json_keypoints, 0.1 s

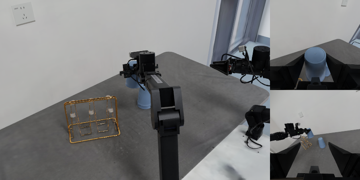R 218 -232 315, 92 39 -10, 34 -88 -34, 90. L 501 -24 278, 87 -40 -28, -42 -91 -1, 62. Camera -265 710 859, 60 -58 -56, -70 -71 -1
{"right": {"points": [108.1, -278.9, 326.4, 199.3, -183.5, 333.2, 236.7, -280.5, 296.1]}, "left": {"points": [396.2, 24.3, 311.8, 483.2, -61.4, 277.4, 518.1, 13.4, 278.3]}}

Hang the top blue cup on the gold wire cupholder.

{"left": {"points": [389.8, 45.1, 321.1, 487.4, -20.8, 290.1, 504.1, 16.9, 290.2]}}
